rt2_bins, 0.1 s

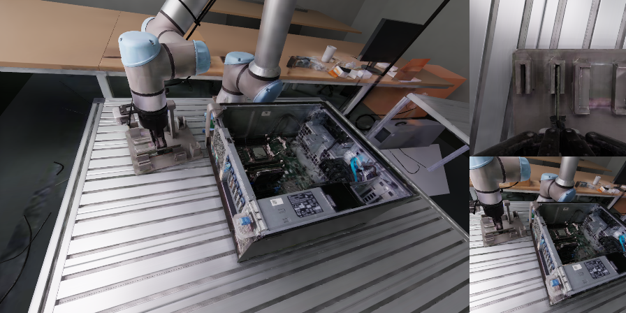R 280 -329 33, 0 0 -100, -98 -20 0, 2. Camera 722 -295 496, -60 32 -73, 29 94 18

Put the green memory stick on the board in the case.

0 128 128 144 128 128 128 254
